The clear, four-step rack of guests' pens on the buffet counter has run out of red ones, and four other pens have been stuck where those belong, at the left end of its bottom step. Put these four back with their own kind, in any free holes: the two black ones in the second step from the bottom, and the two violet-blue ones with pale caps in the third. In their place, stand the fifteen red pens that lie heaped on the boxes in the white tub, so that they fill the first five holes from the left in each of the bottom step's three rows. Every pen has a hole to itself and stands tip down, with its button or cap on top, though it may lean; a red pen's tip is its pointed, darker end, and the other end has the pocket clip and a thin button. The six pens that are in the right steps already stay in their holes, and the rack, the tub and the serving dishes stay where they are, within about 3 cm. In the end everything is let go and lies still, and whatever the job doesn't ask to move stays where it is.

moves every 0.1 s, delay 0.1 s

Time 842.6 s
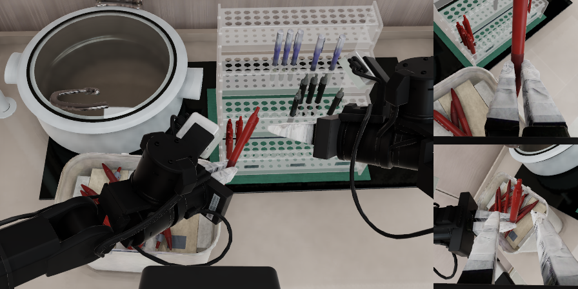C559 R526631332417537541555566552034 L511650326560552561575490434008

hold
hold
hold
R491505505500500500492
R482509510500500501492
R477512512
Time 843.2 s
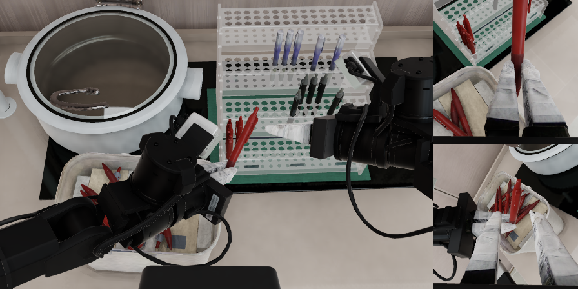C559 R524632333416537541554566551029 L511650326560552561575490434008

R479513511
R486509507500500500492
R493505504501500500492
R498502501501500500477
R499500500500500500481
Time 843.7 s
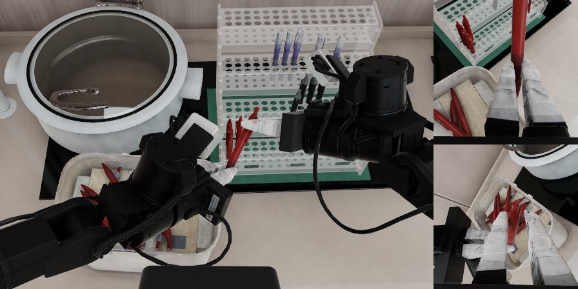C559 R517636337416536540554567551014 L511650326560552561575490434008

R500501501500500500493
R501500501500500500493
R501500500500500500493
L500500500500500500515
L500500501500500500515
L500500501500500500512
hold
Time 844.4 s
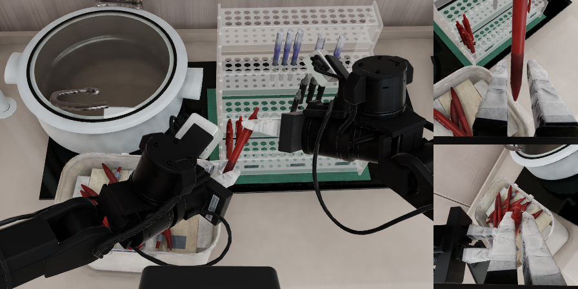C559 R517636337416536540554567552008 L511650326560552561575490434021

hold
hold
hold
L491494492501501502524
L482487483502503503524
R503507508507500496493 L475488484506511513513
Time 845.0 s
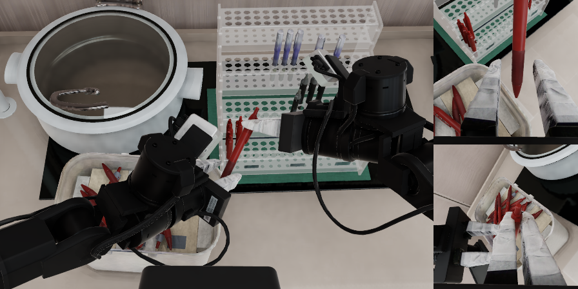C559 R517636337416536540554567552008 L509649325559553560574492434038

R506513516514499493493 L473493489510518521500
R511524526521499488493 L474499496510520524500
R515533534526498484493 L474504501509520525500
R515538537527498482493 L474506503508521524500
R514539538526498481493 L475508503507522523500
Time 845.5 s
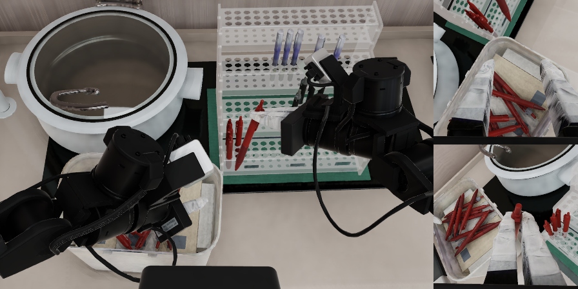C559 R521644347421536550561533572008 L498649320556567550542529414045

R504541532519498485493 L474511504506523523500
R495542528511499490493 L474511504505524522500
R489537519505499495493 L474512504504525521500
R487530513 L474512504503526520500
R491517505 L473513504502528518500
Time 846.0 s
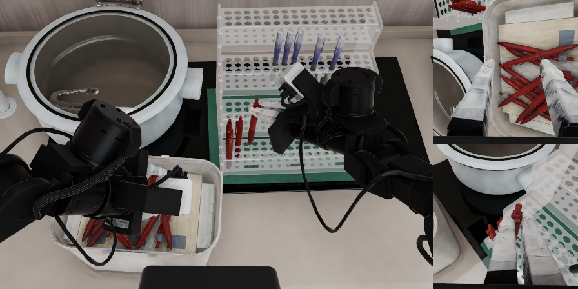C559 R522660361427537558563501578008 L487653319548580537489547412045

R496506501 L472514505501529516500
L470515505500529514500
L469516505499529512500
L474513505499522508500
L479511505498515505500
